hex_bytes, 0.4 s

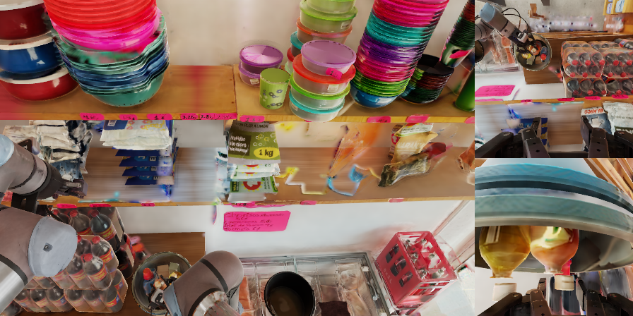R -265 1225 513, -63 38 68, -73 -1 -68, 42. L -386 601 466, -3 89 45, -100 -2 -3, 54. Camera 863, 3 70 71, 100 -5 0

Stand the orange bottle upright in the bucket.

65C7FD4CE8008008008478008008008008008005F6
